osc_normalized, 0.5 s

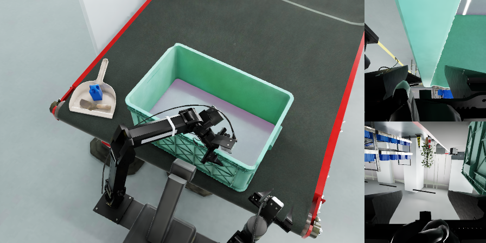R 235 -330 222, 94 -32 -6, 32 95 -2, 85. L 286 -91 232, -8 -71 -70, 100 -10 -2, 58. Camera -254 -177 1329, 48 23 -85, 45 -89 0

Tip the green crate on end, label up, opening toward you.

[0.000, 0.000, 0.000, 0.000, 0.000, 0.000, -1.00, -0.001, -0.044, -0.061, 0.008, -0.007, 0.005, 1.00]
